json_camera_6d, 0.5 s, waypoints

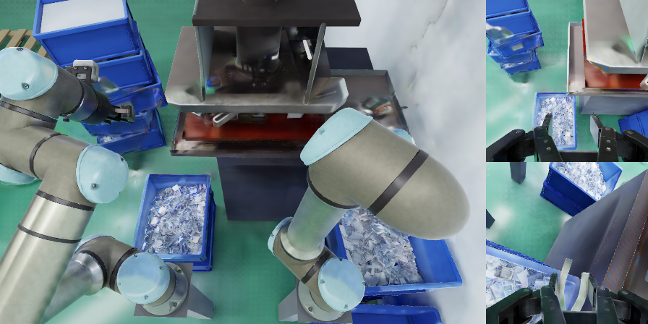R 360 31 1058, -28 28 92, -41 -90 15, 40. L -318 -109 699, 2 5 100, 100 1 -2, 52. Camera 837, -2 -53 -85
{"right": {"position": [0.360, 0.031, 1.058], "rotation": [-0.870, 0.331, -0.365, -0.407, -0.900, 0.155], "gripper": 0.040}, "left": {"position": [-0.318, -0.109, 0.699], "rotation": [0.006, -0.999, 0.050, 1.000, 0.005, -0.017], "gripper": 0.052}}

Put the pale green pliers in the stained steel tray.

{"right": {"position": [0.459, -0.097, 1.090], "rotation": [-0.983, 0.018, -0.180, -0.108, -0.859, 0.501], "gripper": 0.000}, "left": {"position": [-0.318, -0.109, 0.699], "rotation": [0.007, -0.999, 0.050, 1.000, 0.006, -0.017], "gripper": 0.052}}
